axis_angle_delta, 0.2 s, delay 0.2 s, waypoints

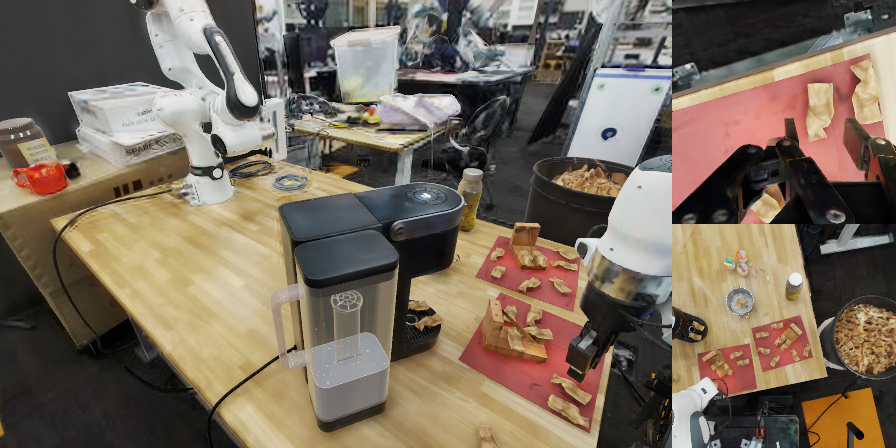R 303 72 62, -2 0 -100, 8 100 0, 40. Camera 264 598 542, 69 -52 -50, -61 -79 -2

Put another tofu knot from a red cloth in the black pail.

position: 1.6 0.6 -0.4; rotation: 0.08 -0.76 -0.65 1.4; gripper: 4.0
